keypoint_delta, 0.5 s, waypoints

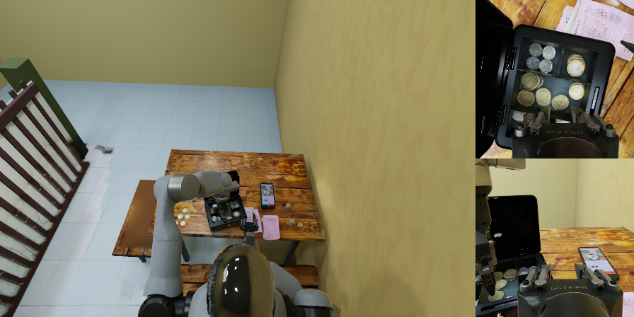R 89 1130 615, 4 30 95, 100 0 -4, 39. L -52 1189 642, 0 100 0, 45 0 -89, 36. Camera 1252, 2 75 66, 100 -3 0

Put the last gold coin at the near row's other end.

R500500500496500500505500500 L504522500498500504502500496
